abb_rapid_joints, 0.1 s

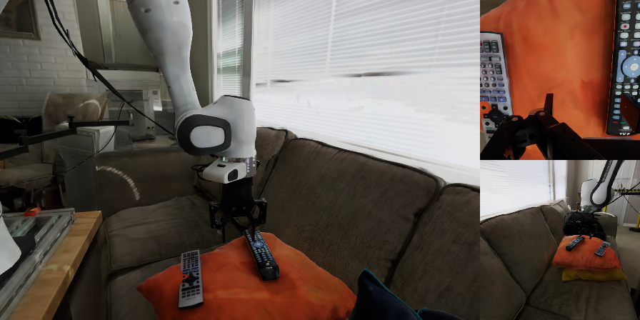R joints 25 32 -12 -134 13 165 98, 492 83 257, 1 -4 -100, 100 -7 1, 70. Camera 358 -466 622, 23 93 -27, 97 -24 2
MoveAbsJ [24.7,32.1,-11.8,-133.8,12.9,165.2,97.5], vmax, fine, tool0;
g_MoveTo 70.4;

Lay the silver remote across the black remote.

MoveAbsJ [25.1,26.9,-11.5,-144.7,12.9,173.8,96.6], vmax, fine, tool0;
g_MoveTo 71.2;
